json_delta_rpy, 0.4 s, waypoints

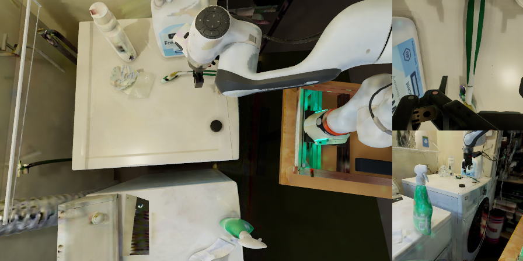R 646 -93 173, 12 -18 -98, -20 96 -20, 88. Camera 598 254 836, 2 -17 -99, -99 -13 0

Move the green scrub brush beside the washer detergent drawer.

{"arm": {"position": {"x": 3.1, "y": -6.5, "z": 2.0}, "rotation": {"roll": -0.6, "pitch": -0.3, "yaw": 0.8}}}
